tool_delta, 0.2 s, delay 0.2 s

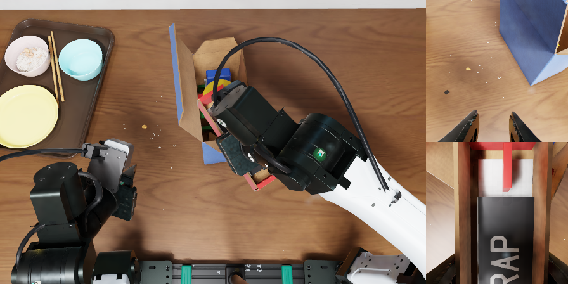R 45 606 223, -24 87 43, 84 -3 54, 56. L -159 635 172, 25 65 72, 95 0 -33, 22. Camera 908, -1 94 33, 100 1 0

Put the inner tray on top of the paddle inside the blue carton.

R587559553478511540495 L500500500500500500501
